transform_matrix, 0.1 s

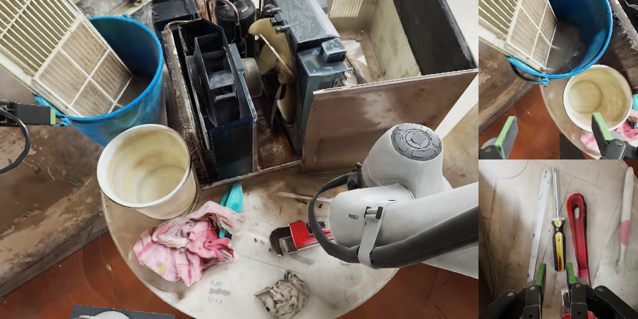R 344 -236 63, 0 -1 -100, -98 -19 0, 29. L 352 368 400, 48 1 -88, 2 -100 0, 91. Camera 100 -28 844, 41 9 -91, 10 -99 -6
right matrix: 0.191 -0.982 -0.001 0.344 -0.981 -0.191 -0.007 -0.236 0.007 0.002 -1.000 0.063; gripper: 0.029
left matrix: 0.875 0.018 0.484 0.352 0.017 -1.000 0.006 0.368 0.484 0.003 -0.875 0.400; gripper: 0.091

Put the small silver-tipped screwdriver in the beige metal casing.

right matrix: 0.190 -0.982 0.006 0.339 -0.982 -0.190 -0.004 -0.236 0.005 -0.005 -1.000 0.036
